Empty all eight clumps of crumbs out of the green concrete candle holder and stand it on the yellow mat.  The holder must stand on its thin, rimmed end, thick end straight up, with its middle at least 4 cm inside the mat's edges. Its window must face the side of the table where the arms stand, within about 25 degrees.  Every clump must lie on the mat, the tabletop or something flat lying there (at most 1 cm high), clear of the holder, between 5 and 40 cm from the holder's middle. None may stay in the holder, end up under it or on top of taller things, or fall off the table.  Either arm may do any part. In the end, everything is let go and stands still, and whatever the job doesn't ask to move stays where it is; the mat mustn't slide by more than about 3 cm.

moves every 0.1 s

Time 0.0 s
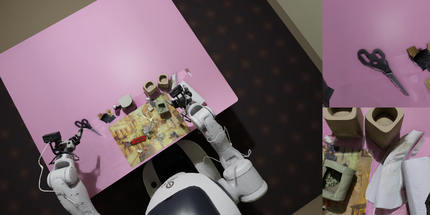C583 R518751303450561561577499564121e595741208 L379738250479554581596498527121e429722131

R496503497494500497500
R492505495489500494500
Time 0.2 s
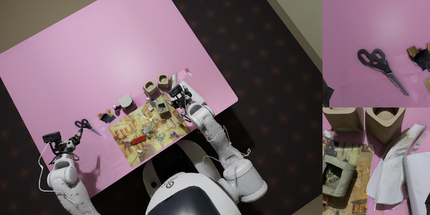C583 R518752302452567558577500564121e593742210 L379738250479554581596498527121e429722131

R484506493484501492500
R481509491479502490500
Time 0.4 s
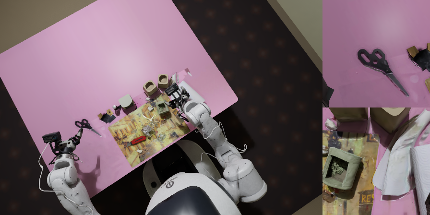C583 R515755300458577548578503563121e589741218 L379738250479554581596498527121e429722131

R479512491478504489500e520464593
R479514492478505489500e546430620
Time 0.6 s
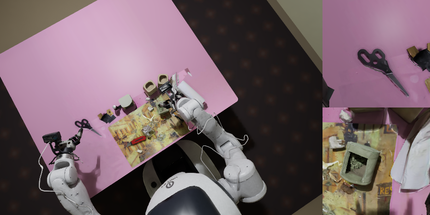C583 R508757296461585535579512560121e590735234 L379738250479554581596498527121e429722131

R492525495478507483500e527425605
R498528500478510483500e493439572
